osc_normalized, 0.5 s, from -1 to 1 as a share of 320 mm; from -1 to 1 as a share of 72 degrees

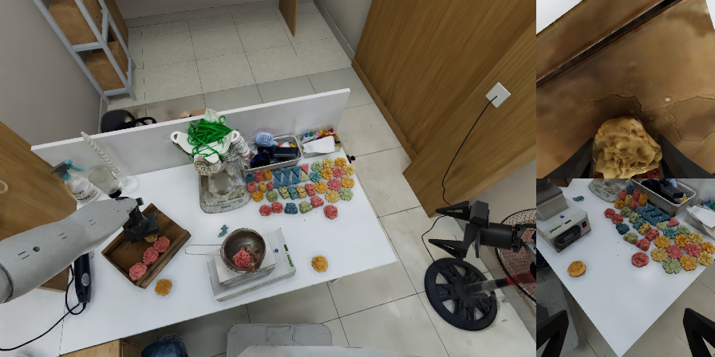R 395 -386 295, 39 73 -56, 88 -47 1, 89. L 448 467 51, -1 0 -100, 41 -91 0, 48. Base. Head 0 60. Camera 160 59 956, 50 0 -87, 0 -100 0

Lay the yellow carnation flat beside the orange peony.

[0.000, 0.000, 0.000, 0.000, 0.000, 0.000, -0.98, 0.002, -0.024, 0.029, -0.001, 0.004, -0.005, 0.08, 0.000, 0.000, 0.000, 0.000, 0.000]
